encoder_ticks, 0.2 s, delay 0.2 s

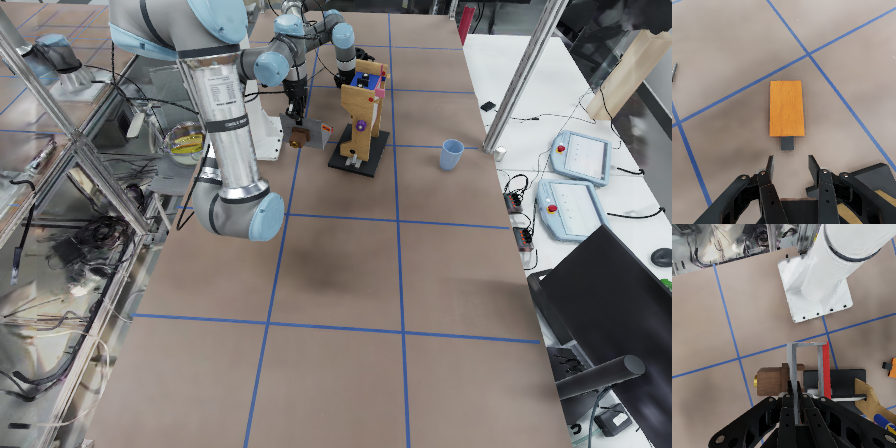R joints 21 -69 142 -118 105 -91, 241 -207 266, 0 4 -100, 27 96 4, 7. L joints -28 -122 -105 -77 -98 -127, 406 190 90, 12 20 -97, 86 -51 0, 56. Camera 414 -1141 1008, -3 58 -82, 100 6 0
2287,1262,3669,701,3239,1013,7,1734,657,856,1172,935,600,56

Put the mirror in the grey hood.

2287,1262,3669,701,3239,1013,0,1737,659,864,1163,937,601,55
